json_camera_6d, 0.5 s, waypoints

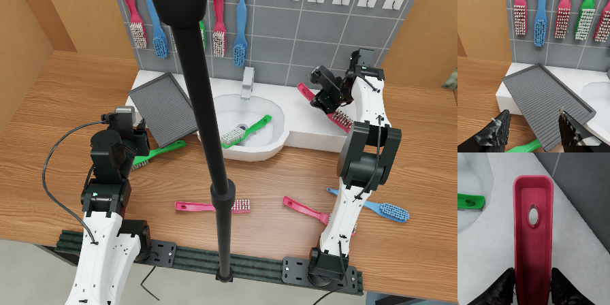R 277 -164 1054, -40 4 91, 67 -67 33, 26. L -243 -76 857, 3 -70 71, 100 2 -2, 45. Camera 981, 0 -51 -86
{"right": {"position": [0.277, -0.164, 1.054], "rotation": [-0.624, -0.743, -0.242, 0.669, -0.668, 0.327], "gripper": 0.026}, "left": {"position": [-0.243, -0.076, 0.857], "rotation": [-0.003, -0.713, -0.701, 1.000, 0.018, -0.023], "gripper": 0.045}}

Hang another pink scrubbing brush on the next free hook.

{"right": {"position": [0.228, -0.202, 0.988], "rotation": [-0.394, -0.740, -0.545, 0.817, -0.553, 0.162], "gripper": 0.021}, "left": {"position": [-0.242, -0.076, 0.857], "rotation": [-0.003, -0.712, -0.702, 1.000, 0.018, -0.022], "gripper": 0.046}}
